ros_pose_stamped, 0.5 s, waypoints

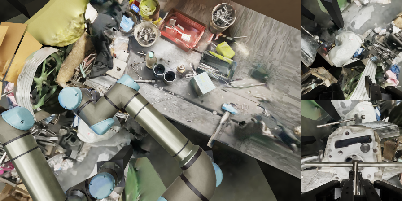R 427 227 288, 9 -8 -99, 65 76 -1, 10. L 377 567 387, 0 0 -100, -25 97 0, 44. Camera 308 -1 1229, 9 -1 -100, -10 -100 0
right_pose: {position: {x: 0.4269, y: 0.2270, z: 0.2878}, orientation: {x: 0.343, y: 0.937, z: -0.024, w: 0.056}}
right_gripper: {position: 0.0098}
left_pose: {position: {x: 0.3771, y: 0.5671, z: 0.3870}, orientation: {x: 0.124, y: -0.992, z: -0.002, w: 0.000}}
left_gripper: {position: 0.0437}

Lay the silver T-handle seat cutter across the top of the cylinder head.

right_pose: {position: {x: 0.4273, y: 0.2256, z: 0.2757}, orientation: {x: 0.342, y: 0.937, z: -0.024, w: 0.057}}
right_gripper: {position: 0.0024}
left_pose: {position: {x: 0.3772, y: 0.5672, z: 0.3870}, orientation: {x: 0.124, y: -0.992, z: -0.002, w: 0.000}}
left_gripper: {position: 0.0441}
